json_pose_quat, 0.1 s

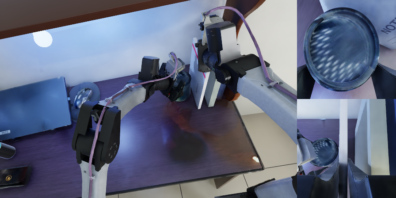R 447 -183 239, 86 1 -51, 0 -100 -2, 12. L 474 -94 69, 34 -77 -54, -91 -41 2, 84. Camera 2 -3 738, 55 5 -84, -13 -98 -14
{"right": {"position": [0.447, -0.183, 0.239], "rotation": [0.010, -0.869, 0.007, -0.495], "gripper": 0.012}, "left": {"position": [0.474, -0.094, 0.069], "rotation": [0.266, 0.740, -0.473, 0.397], "gripper": 0.084}}

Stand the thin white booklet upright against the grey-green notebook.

{"right": {"position": [0.444, -0.183, 0.231], "rotation": [0.009, -0.876, 0.006, -0.483], "gripper": 0.000}, "left": {"position": [0.475, -0.093, 0.067], "rotation": [0.263, 0.741, -0.472, 0.398], "gripper": 0.068}}
